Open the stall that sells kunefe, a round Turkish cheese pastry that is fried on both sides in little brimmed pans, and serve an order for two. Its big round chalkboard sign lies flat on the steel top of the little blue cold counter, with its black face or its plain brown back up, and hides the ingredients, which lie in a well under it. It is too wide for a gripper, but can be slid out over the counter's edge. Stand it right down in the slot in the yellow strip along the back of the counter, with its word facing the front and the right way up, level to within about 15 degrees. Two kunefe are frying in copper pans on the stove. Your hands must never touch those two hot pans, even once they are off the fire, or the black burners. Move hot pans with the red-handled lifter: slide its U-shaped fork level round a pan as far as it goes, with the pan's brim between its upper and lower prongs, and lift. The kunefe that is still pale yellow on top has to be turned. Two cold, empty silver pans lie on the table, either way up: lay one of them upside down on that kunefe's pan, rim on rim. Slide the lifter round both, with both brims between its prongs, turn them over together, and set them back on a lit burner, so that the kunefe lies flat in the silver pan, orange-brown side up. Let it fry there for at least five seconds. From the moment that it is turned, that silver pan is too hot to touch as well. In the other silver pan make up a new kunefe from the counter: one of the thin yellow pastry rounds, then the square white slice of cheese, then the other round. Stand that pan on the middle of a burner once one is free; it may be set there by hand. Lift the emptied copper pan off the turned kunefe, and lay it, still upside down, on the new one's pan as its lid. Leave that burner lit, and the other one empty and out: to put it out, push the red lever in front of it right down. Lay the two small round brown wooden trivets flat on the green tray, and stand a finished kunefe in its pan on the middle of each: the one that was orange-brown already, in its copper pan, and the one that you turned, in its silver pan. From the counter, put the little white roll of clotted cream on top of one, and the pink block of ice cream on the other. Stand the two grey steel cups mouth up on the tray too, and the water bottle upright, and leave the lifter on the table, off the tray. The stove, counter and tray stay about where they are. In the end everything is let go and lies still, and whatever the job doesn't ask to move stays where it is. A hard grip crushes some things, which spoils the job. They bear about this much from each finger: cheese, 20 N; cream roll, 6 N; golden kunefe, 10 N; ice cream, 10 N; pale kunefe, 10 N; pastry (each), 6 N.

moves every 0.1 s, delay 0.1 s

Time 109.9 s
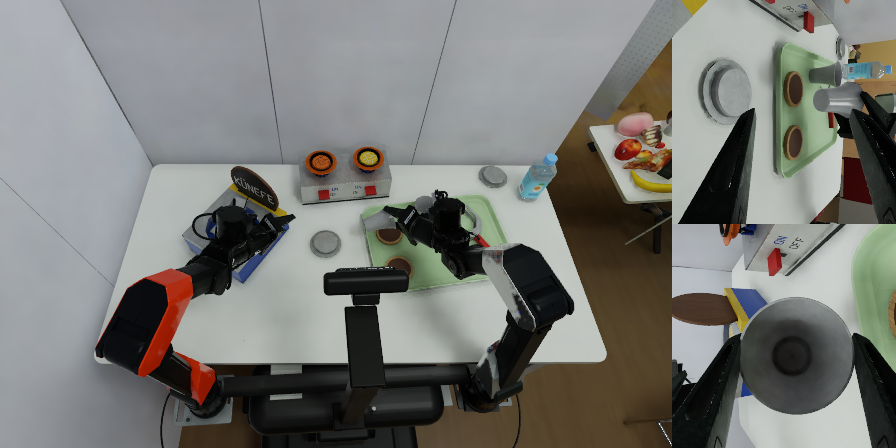C558 R542709387436543564551586494061 L476701376559546567555417509055

R514501499502498489490 L473490498503500510500
R517504498503497485490 L467494496503502515500
R513502499502498489490 L472493499502500511500
R514502499502498489490 L473491498503500510500
R517504498502497485490 L468494497503502515500
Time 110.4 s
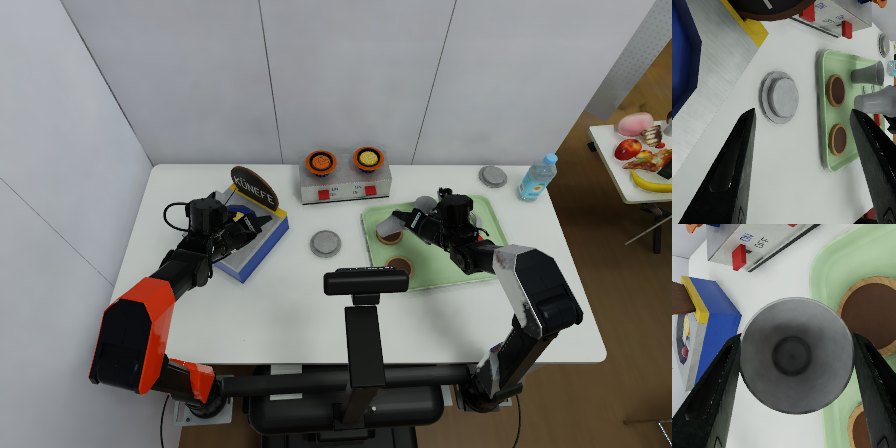C558 R548710386442551563567574502061 L464699374550554567571430504055

R514503499501499489490 L473494498502500511500
R514501500502499489490 L474493498502500510500
R517504498503497484490 L468494496503502514500
R514503499502498489490 L473494498502501511500
R514502499502498489490 L473493498502500511500
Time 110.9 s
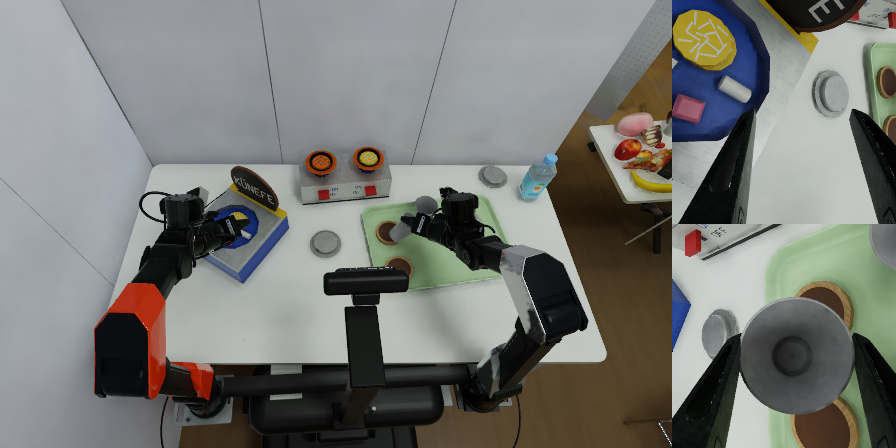C558 R556712385452561563582557507061 L449697372539562568585447500055

R518505498503497485490 L468495497503502515500
R514503498502498489490 L474495498502500510500
R514503498502498489490 L473495498502500510500
R518505498502497484490 L467495496502502515500
R514503498501499489490 L473495497502500511500
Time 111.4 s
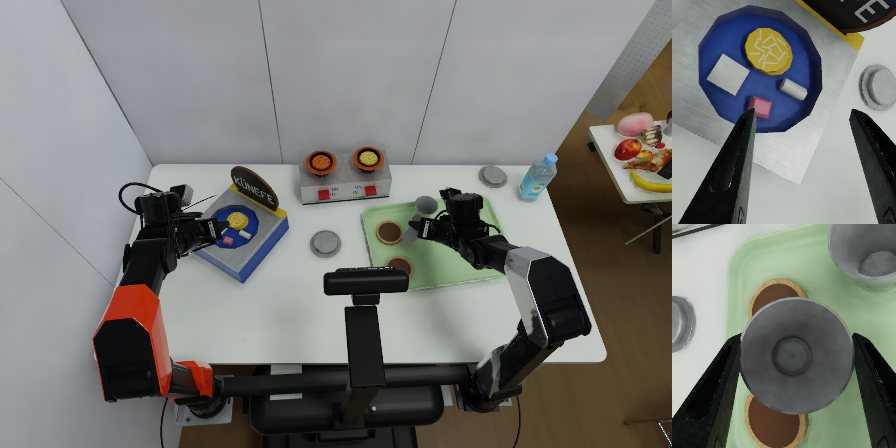C558 R563714384464567565592535515061 L436695371527568568595469493055

R513503498502498489490 L473495498502500511500
R517504498503497485490 L467496497502501515500
R514504497501498489490 L473496498502500511500
R513505497500499490490 L475497498501500510500
R514505497501498488490 L474497497501501511500
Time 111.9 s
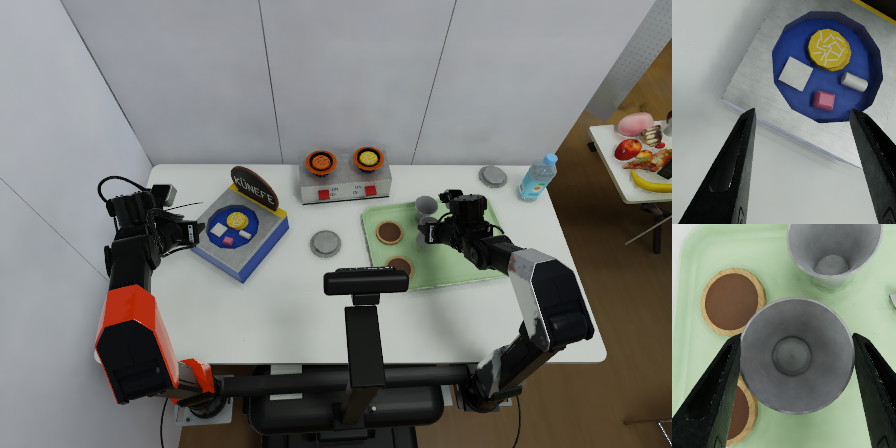C558 R569715384475570567597516520061 L424693369515570570599489489055

R513506497501498489490 L474497498502500510500
R509504497500499493490 L483498499501499506500
R508508498500499494490 L492500499
R507510498501499494490 L497500500
R507512498500500495490 L498501500
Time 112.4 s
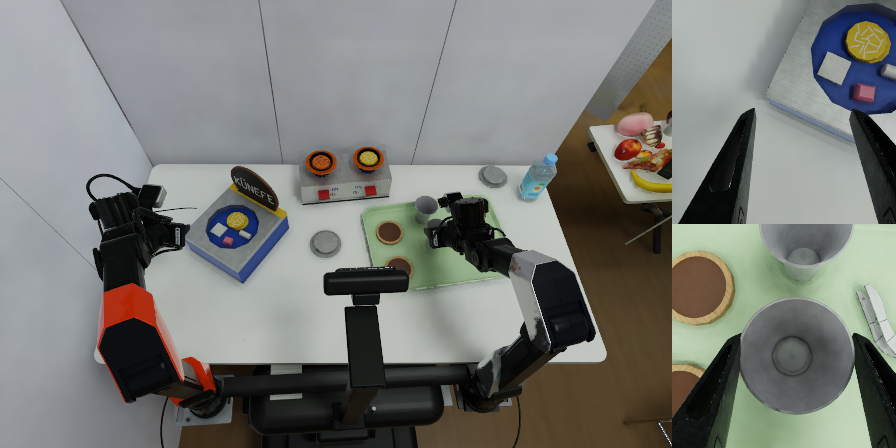C558 R573717383482571568597502523061 L417692368509570571599499489055

R504511498
R502510500
R502511500
R502511500
R502510499
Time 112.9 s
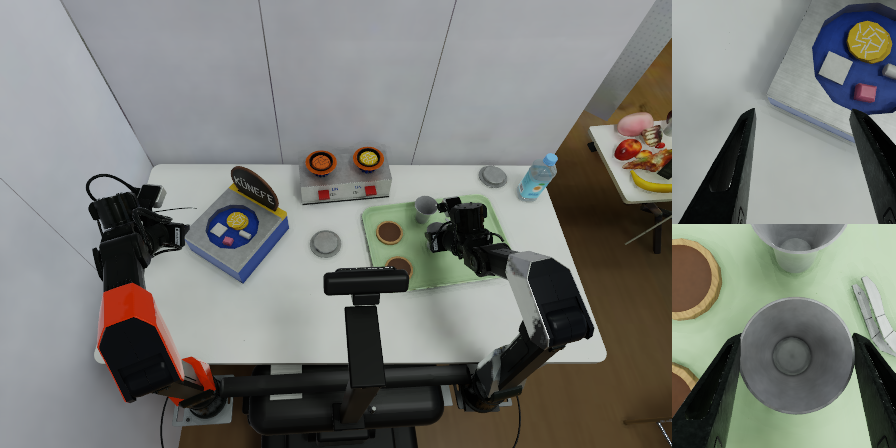C558 R574721383484571569597500523061 L417692368508570571599499489055

R501509499
R501507499499500499523
R501507498498500499522
R501506498498499499517
R501504499
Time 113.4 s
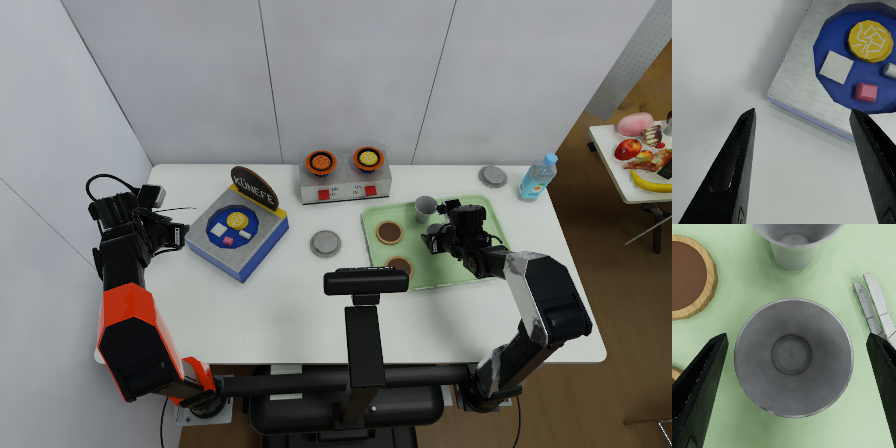C558 R574722383484571569597500523081 L416692368508570571599499489055

R501504499
R501504499
R501503499
R501502499
hold
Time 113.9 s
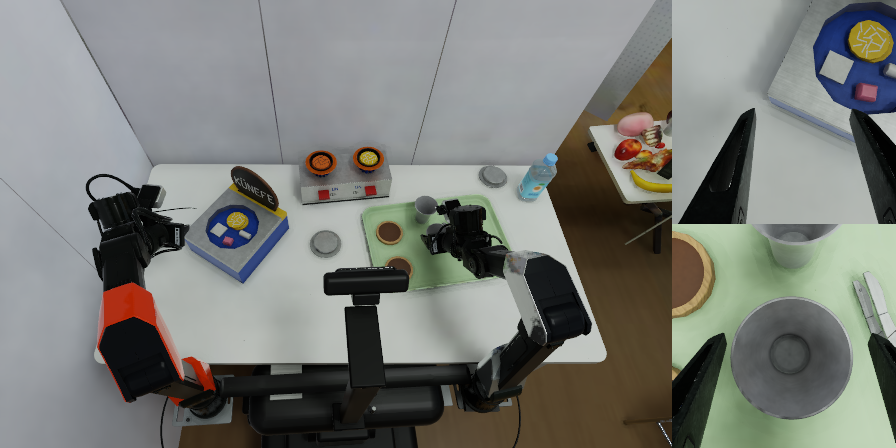C558 R574723383484571569597499523082 L416692368508570571599499489055

hold
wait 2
R501488489
R502477478
R487472479504496501500
R472475486506492502500
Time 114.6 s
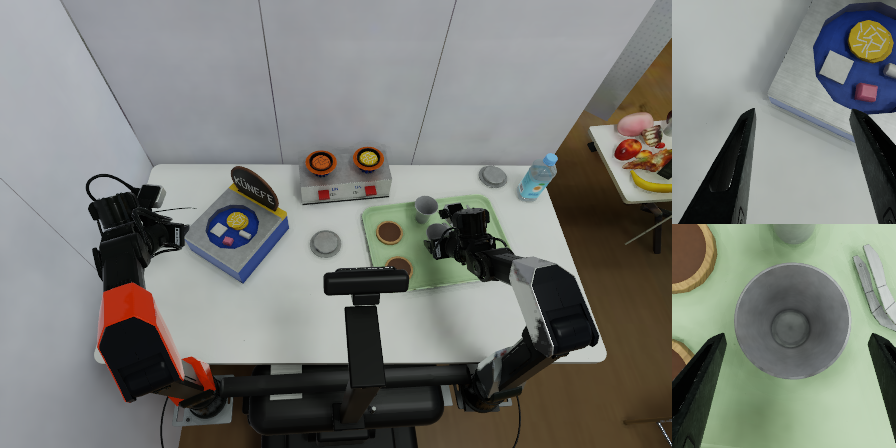C558 R574718377483572567597499525082 L416692368508570571599499489055

R476486492504493502500
R475494496503493502500
R468497498504492502500
R459498498504490502500
R472501498502493501500
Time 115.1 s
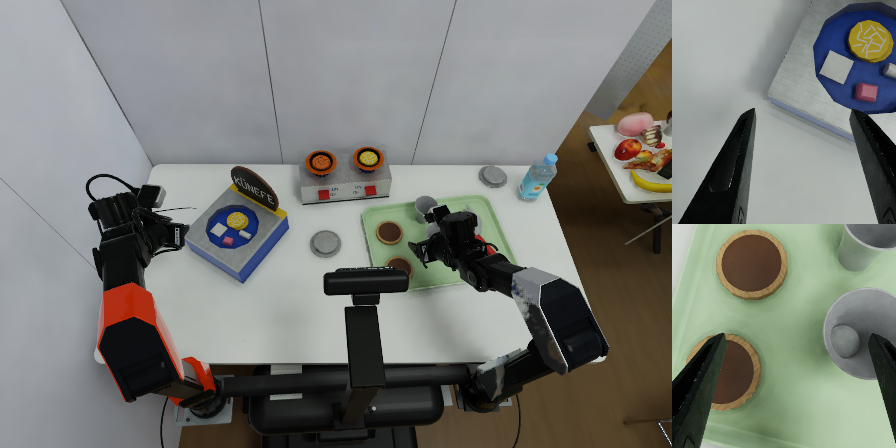C558 R559715374471567568592501538082 L416692368508570571599499489055

R472502499502493501500
R467501499504492502500
R459503497504489503500
R472504498502493501500
R473505498502493501500
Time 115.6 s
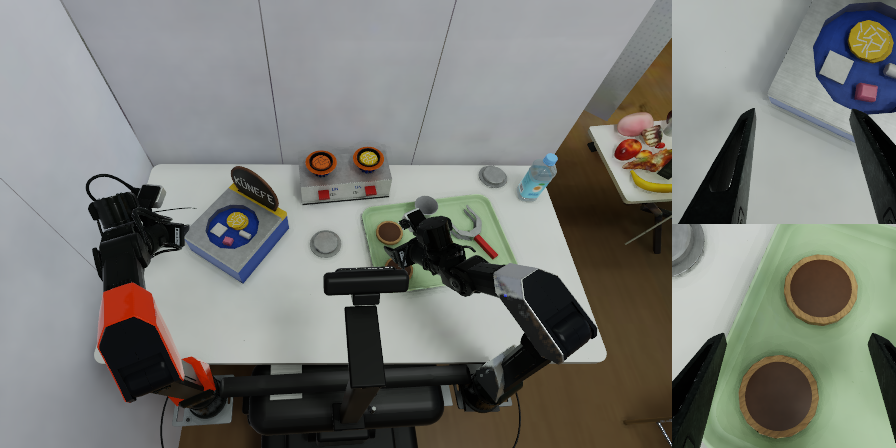C558 R545716373461564567586501550082 L416692368508570571599499489055

R467505499503491502500
R460507498504490502500
R472506498502493501500
R472507498502493501500
R467508499503492502500
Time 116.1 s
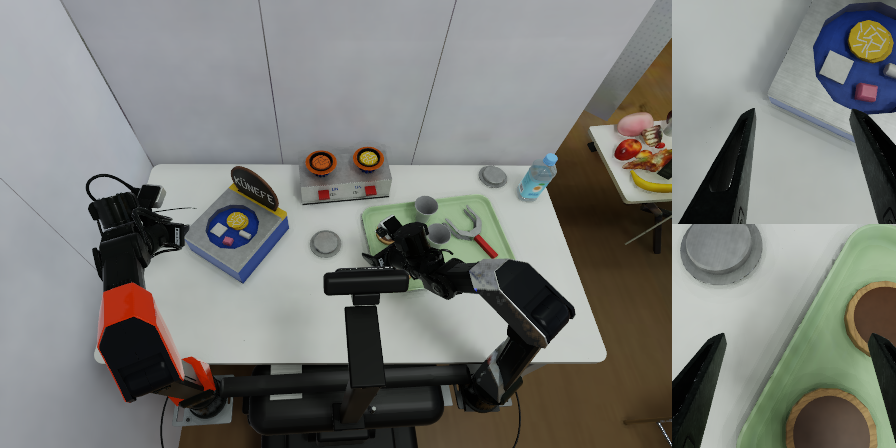C558 R532719372452560564580501560082 L416692368508570571599499489055

R461509498504490502500
R472509497502492501500
R477507499502494501500
R478506502502495502500
R478505502502495502500
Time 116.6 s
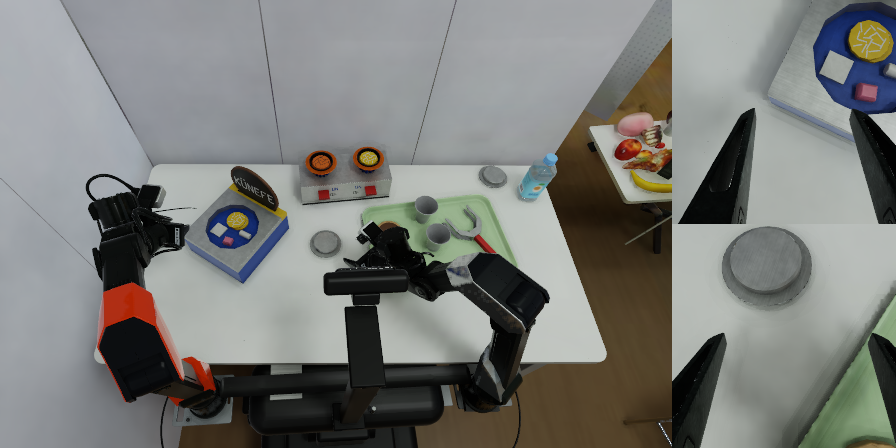C558 R519723371442556560572500569082 L416692368508570571599499489055

R482506501501496501500
R485504500502497501500
R488503502
R491503503
R492502504
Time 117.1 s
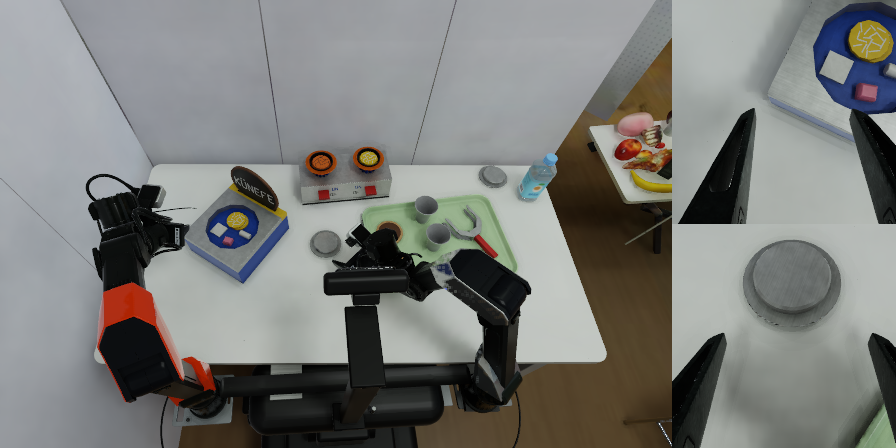C558 R513726372440555558569499572082 L416692368508570571599499489055

R492501504
R494500502
R495500502
R494500503
R495500502
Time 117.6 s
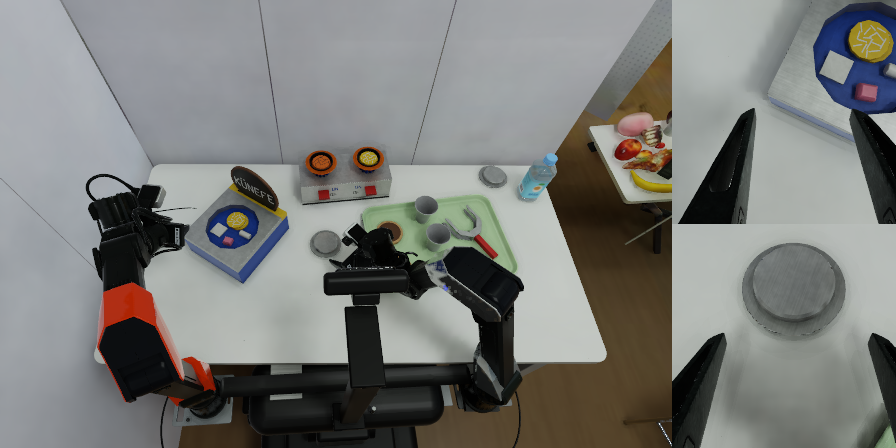C558 R511727373440555558569499572082 L416692368508570571599499489055

R496499501
R497498500
R498497500
R498497500
R498497500
R498498500
R499498500
hold
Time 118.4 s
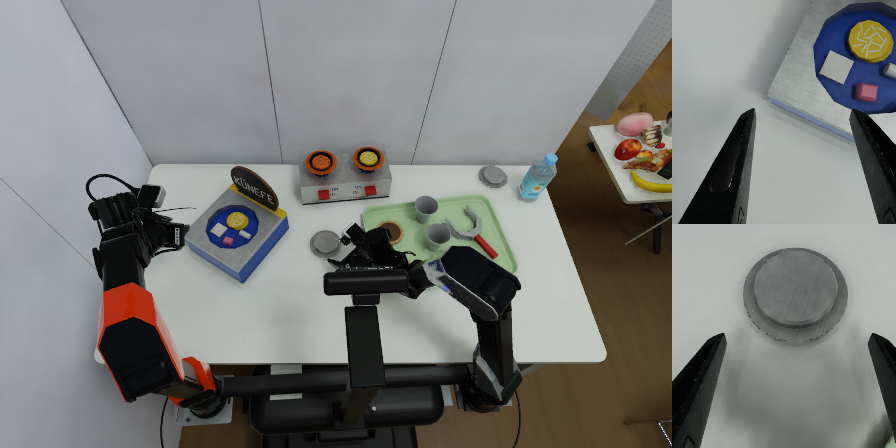C558 R511727373439554558569499573082 L416692368508570571599499489055

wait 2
R490507509
R481515518
R485516515
R488516512
R487512513
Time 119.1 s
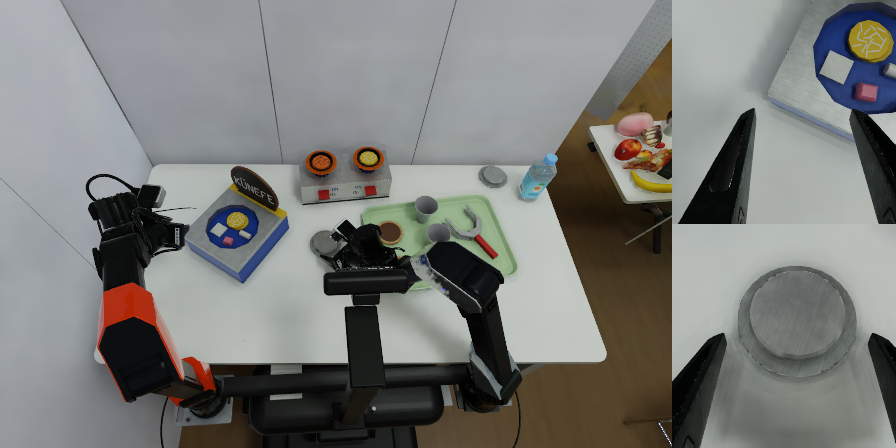C558 R505731378439554558569499573082 L416692368508570571599499489055

R487510513
R491511509
R495508505
R497505503
R499504501499499500462
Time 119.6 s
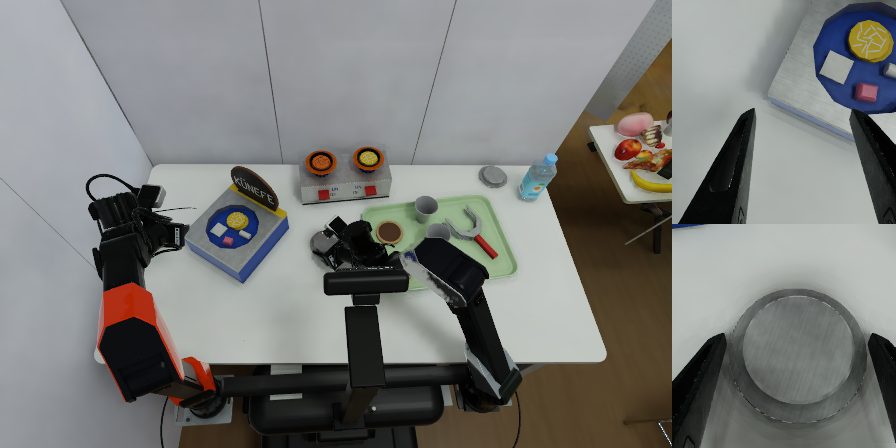C558 R500734383439553558569499573082 L416692368508570571599499489055

R500503501499499500462
R501502501499500499475
R501502500500500499480
R501502500500500500480
R501502500499500500480
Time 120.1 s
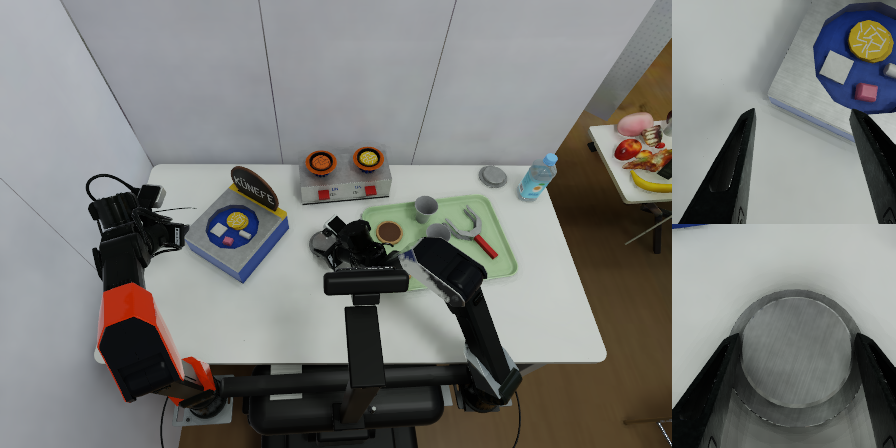C558 R500734383438553558568499573065 L416692368508570571599499489055

R501492500
R501483500
R501478500
R499471501
R499478502
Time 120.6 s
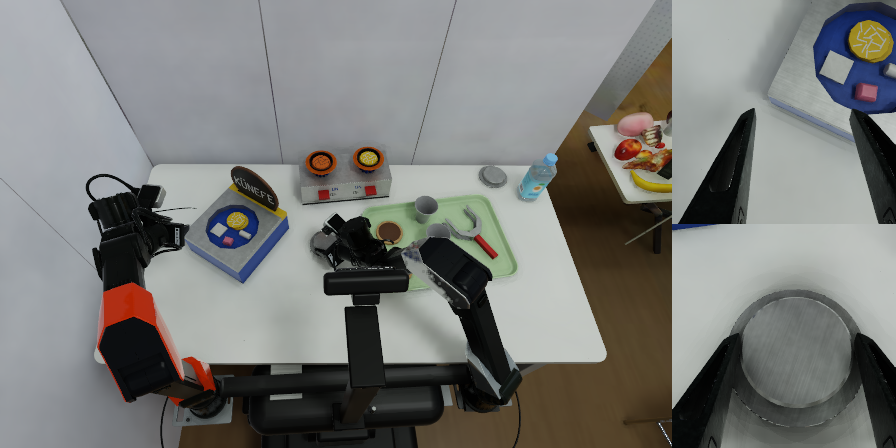C558 R500730382440556557568499573065 L416692368508570571599499489055

R499487501
R499495501
R500497500
R499497501
R499497501
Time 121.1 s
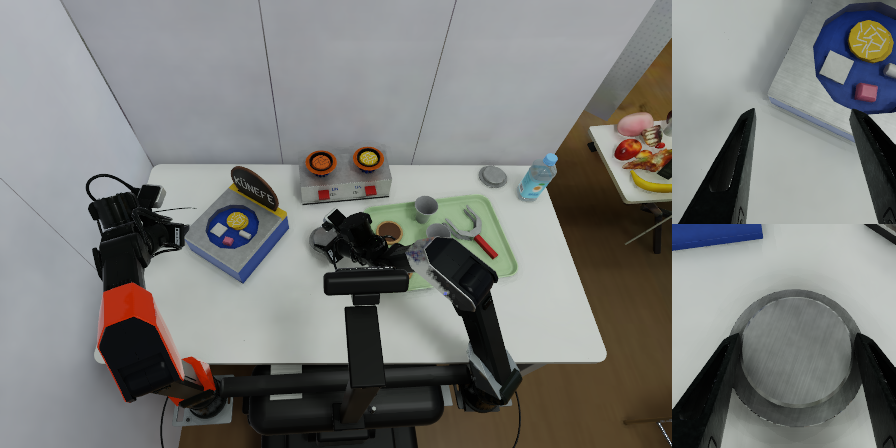C558 R500727383439555557568499573065 L416692368508570571599499489055

R499497501
R500498500
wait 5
R501497499497503506490 L515502498500498492500
R502493499494507512490 L529503497499496484500
R503491499493508515490 L539504496499497481500
